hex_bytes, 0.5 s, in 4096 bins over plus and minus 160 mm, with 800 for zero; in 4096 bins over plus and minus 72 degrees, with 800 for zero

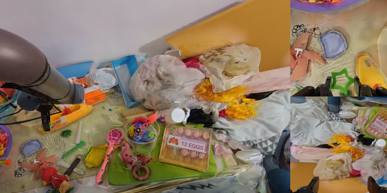R 527 328 707, -10 87 49, -97 2 -24, 88. L -444 862 750, -14 99 -5, -29 1 96, 45. Camera 964, 0 67 74, 100 0 0

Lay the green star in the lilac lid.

8008008008008008000009A777D85E7FE804815F20
